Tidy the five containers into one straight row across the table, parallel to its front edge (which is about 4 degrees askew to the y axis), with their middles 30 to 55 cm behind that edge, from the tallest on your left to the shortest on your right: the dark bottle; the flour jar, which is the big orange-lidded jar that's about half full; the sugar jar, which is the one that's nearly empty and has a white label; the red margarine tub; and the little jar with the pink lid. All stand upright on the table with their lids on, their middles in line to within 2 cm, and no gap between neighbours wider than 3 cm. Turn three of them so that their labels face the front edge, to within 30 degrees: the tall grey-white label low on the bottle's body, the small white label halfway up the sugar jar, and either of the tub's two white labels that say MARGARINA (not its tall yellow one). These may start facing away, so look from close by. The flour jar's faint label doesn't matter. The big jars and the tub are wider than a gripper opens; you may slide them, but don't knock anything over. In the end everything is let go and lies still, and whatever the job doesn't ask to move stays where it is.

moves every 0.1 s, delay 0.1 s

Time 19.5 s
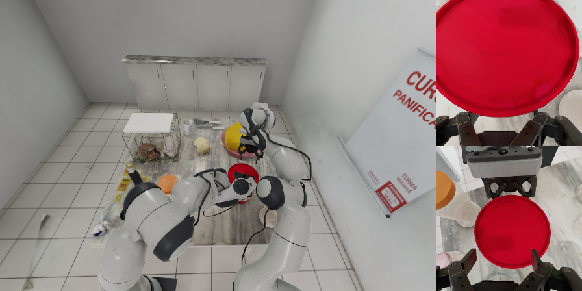C546 R556717423489589457404502529088e571657337 L545750391513590542596500471080e468625300

L500498499
L500498499
L500498499
L499498499
L499498499
hold
R501502499
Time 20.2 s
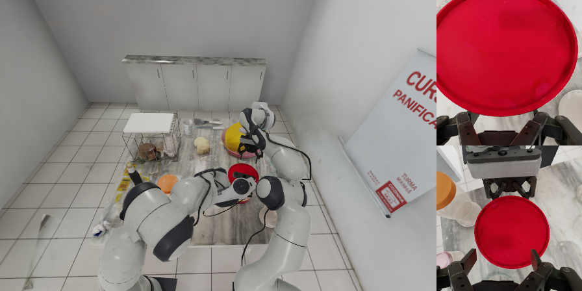C546 R556717423490590457404503529088e570656337 L545750391513590542596500471080e468625300

R501502499 L499501498
L498501498
L498501498
L498501498
L498501498
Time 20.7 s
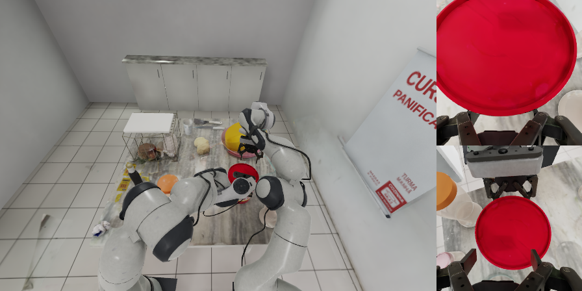C546 R557717422491590456404504529088e570656337 L545750391513590542596499471080e468625300

L498501498
L498501498
L499501499
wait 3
L498497493500500501506
L495494486500500501506
L494493483500500501508
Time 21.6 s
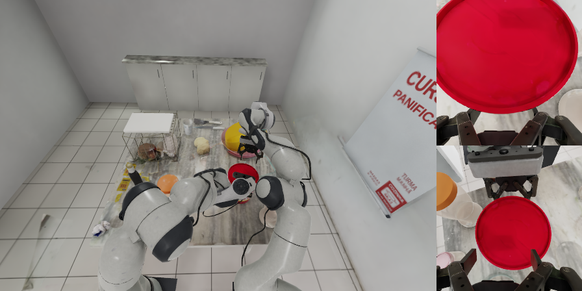C546 R557717422491590457404504529088e570656337 L545750390513590542596499471083e467624299

L493492482
R500498500 L493480488
R500496500 L493468494
R500493500 L494449499
R500490500 L495435500
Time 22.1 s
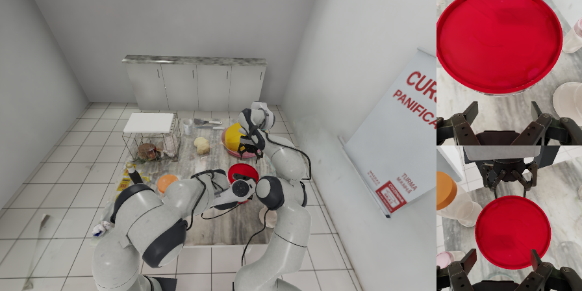C546 R557717422491590457404504529088e570656337 L544744385514590541595499470087e463621295

R502488499 L497427498
R503486497499502500500 L499423497500500501500
R513487490498505501500e515497495 L506433493499504501500
R522488483497508502500e526491488 L512445489499507502500
R537491472496514503500 L521465482499512502500
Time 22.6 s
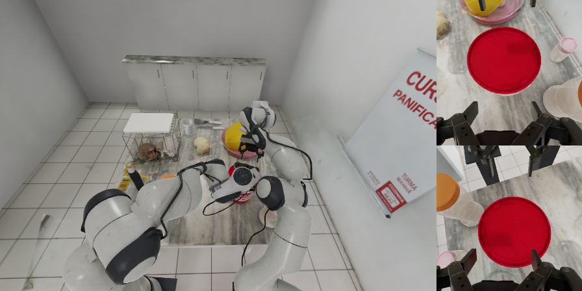C546 R558714422490590458405504529088e572654336 L544719383515590541595499468087e451614287

R549494462495519503500 L528481477498515503500
R556496452495523503500 L535493473498518503500
R555496447495525504500 L538499473497520503500
R551495442495525504495 L542500474498521503500
R547495440495525504495 L545500477498521503500
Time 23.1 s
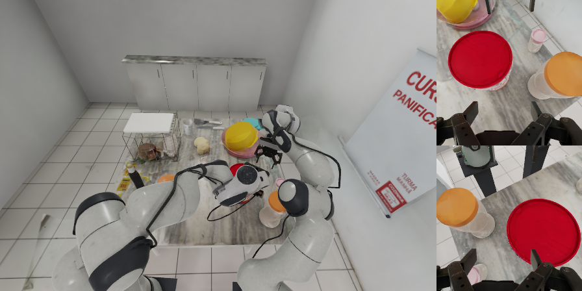C546 R580713410477587457413502550088e588646325 L553712372523591535585499448087e448613284

R542496440495525504494 L550501480498521503495
R538498440496525504500 L554504483498521503495
R533504444497524504500 L555512486498520504494
R529509447497522504500 L556519489498519504500
R521514456498519503500 L552526492498516504500
